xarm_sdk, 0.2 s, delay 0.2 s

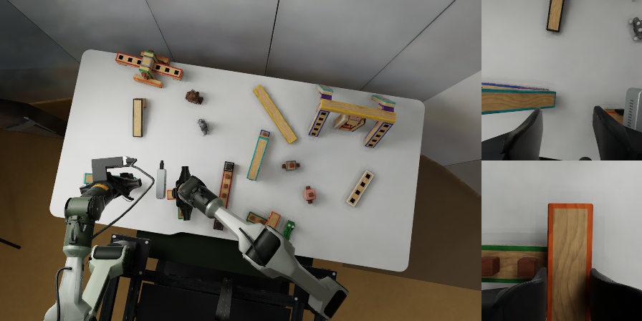R 206 166 49, -6 25 -97, 97 22 -1, 31. L 222 320 209, 38 -1 -93, 28 -95 12, 46. Camera 210 -23 1295, 11 2 -99, 18 -98 0
right.set_servo_cartesian([205.7, 166.1, 48.6, -179.5, -14.9, 102.8])
right.set_gripper_position(266)
left.set_servo_cartesian([222.0, 319.6, 208.5, 172.3, -20.9, 19.3])
left.set_gripper_position(389)

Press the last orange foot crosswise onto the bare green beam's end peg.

right.set_servo_cartesian([265.9, 144.2, 70.2, -183.6, -17.3, 95.3])
right.set_gripper_position(0)
left.set_servo_cartesian([233.5, 286.9, 185.5, 161.5, -6.5, 34.5])
left.set_gripper_position(391)
